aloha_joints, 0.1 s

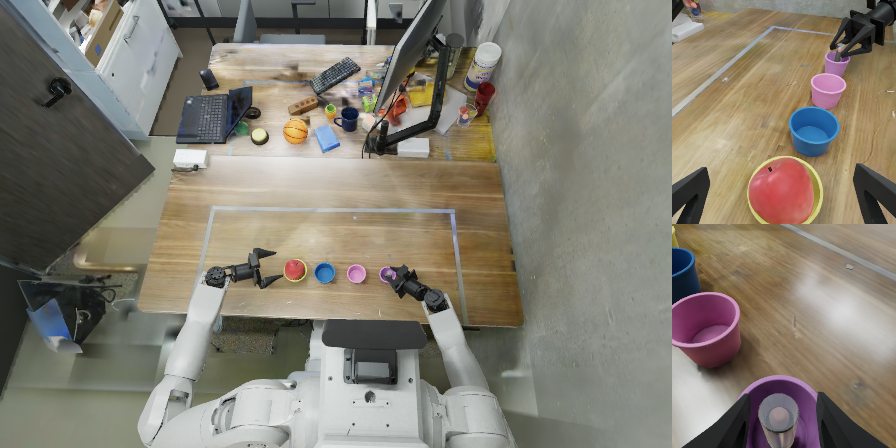R joints 19 -26 10 112 -6 -19 34, 448 -120 70, 58 68 -44, 76 -65 0, 40. L joints -20 49 4 -103 32 1 61, 443 294 165, 33 -89 -31, -94 -34 0, 88. Camera 74 52 1414, 39 2 -92, 3 -100 -1
[-0.341, 0.858, 0.066, -1.804, 0.555, 0.010, 1.067, 0.98, 0.329, -0.447, 0.170, 1.947, -0.098, -0.334, 0.598, 0.44]

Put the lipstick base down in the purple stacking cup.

[-0.341, 0.858, 0.066, -1.804, 0.555, 0.010, 1.067, 1.00, 0.342, -0.455, 0.155, 1.983, -0.106, -0.356, 0.604, 0.49]
